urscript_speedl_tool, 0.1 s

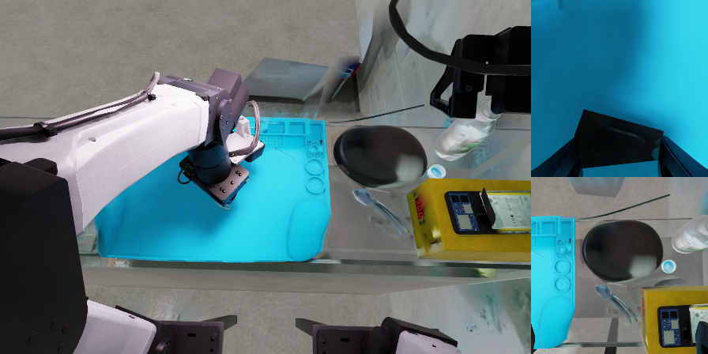R 235 247 205, 0 89 46, 100 2 -4, 98. L -86 513 206, -2 100 -2, 78 0 -63, 49. Camera 550, 0 91 41, 100 0 0

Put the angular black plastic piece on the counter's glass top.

speedl(in_tool([0.000, 0.000, 0.000, 0.00, 0.00, 0.00]), a=5) # right
rq_move(0) # right
speedl(in_tool([0.005, -0.004, -0.009, 0.01, 0.03, 0.00]), a=5) # left
rq_move(142) # left
